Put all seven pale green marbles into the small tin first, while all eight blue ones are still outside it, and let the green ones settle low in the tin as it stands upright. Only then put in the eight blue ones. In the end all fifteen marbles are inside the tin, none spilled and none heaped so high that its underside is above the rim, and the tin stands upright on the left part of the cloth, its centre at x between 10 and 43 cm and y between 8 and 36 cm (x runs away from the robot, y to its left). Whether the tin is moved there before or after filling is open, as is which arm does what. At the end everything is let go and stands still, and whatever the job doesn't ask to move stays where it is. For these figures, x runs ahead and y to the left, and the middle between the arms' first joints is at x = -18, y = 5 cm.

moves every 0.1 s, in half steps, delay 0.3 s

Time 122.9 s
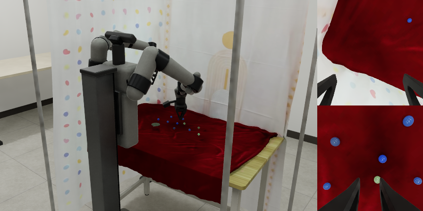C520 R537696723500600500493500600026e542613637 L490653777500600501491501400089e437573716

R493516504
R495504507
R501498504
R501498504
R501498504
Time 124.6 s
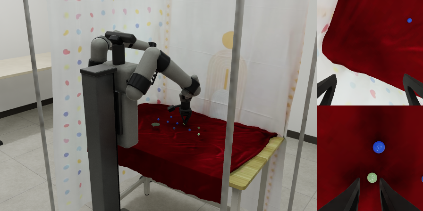C520 R542705726501600500492500600026e538617642 L490653777500600501491501400089e437573716

R498504501498500501483
R498502501498502501483
R497502500500502500492
hold
R500504497
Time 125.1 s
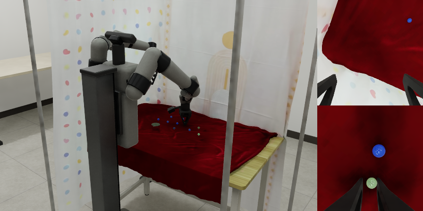C520 R542707726500600500492500600015e538618643 L490653777500600501491501400089e437573716

hold
R500486497
R500468497
R475440489
R457424474
R421442459
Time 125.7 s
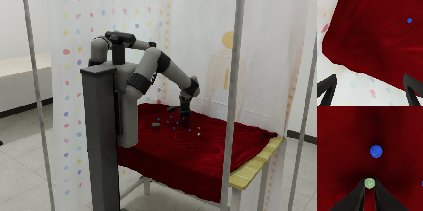C520 R541706726500600501492499600012e538618642 L490653777500600501491501400089e437573716

R399472446
R386494437
R382500438
R399496452
R411500460
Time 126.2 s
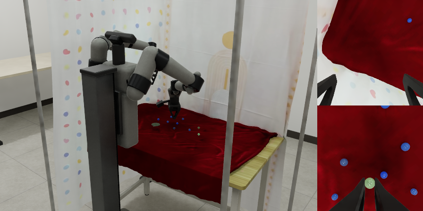C520 R518695716500600500492500600012e542612635 L490653777500600501491501400089e437573716

R445504478
R467508492
R487506500
R494500502
R497500503
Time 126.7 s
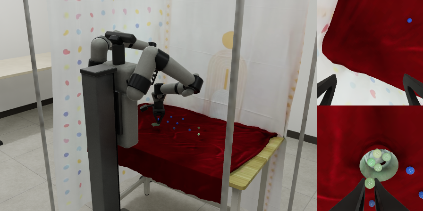C520 R500697706500600499493501600012e542614634 L490653777500600501491501400089e437573716

hold
R497504503
R495508504
R495508504500498500508
R497506503500498500508
R513490502500500500506
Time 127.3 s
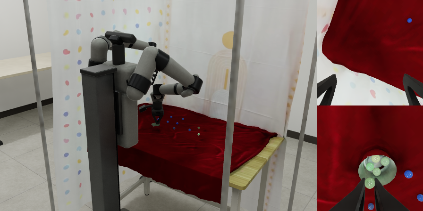C520 R498697706500600500492500600012e541614635 L490653777500600501491501400089e437573716

R523478502
R568480503
R611484508
R646492508500502497507
R656500504499504496507
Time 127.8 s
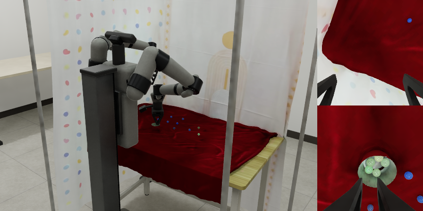C520 R500697706499600500491500600019e542614634 L490653777500600501491501400089e437573716

R651498505
R646494508
R646494508
R643496508
R613510507
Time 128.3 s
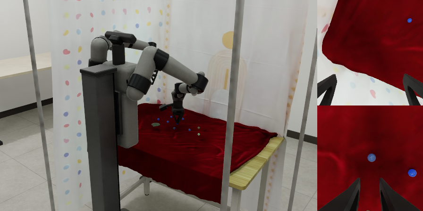C520 R532696709500600500491500600026e546610626 L490653777500600501491501400089e437573716

R580522505
R524530506
R492528506
R491512505
R497502505
